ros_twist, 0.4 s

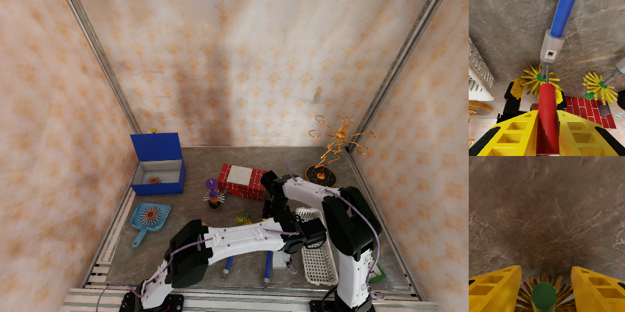R 305 -114 27, -5 6 -100, -19 -98 -5, 46. L 212 -100 121, 50 3 -87, -7 100 0, 16. Camera -86 24 823, 69 3 -72, 4 -100 -1

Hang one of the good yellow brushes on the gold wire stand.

right_twist: {linear: {x: 0.001, y: 0.001, z: -0.001}, angular: {x: 0.01, y: 0.02, z: 0.00}}
right_gripper: {position: 0.045}
left_twist: {linear: {x: 0.000, y: 0.000, z: 0.000}, angular: {x: 0.00, y: 0.00, z: 0.00}}
left_gripper: {position: 0.000}
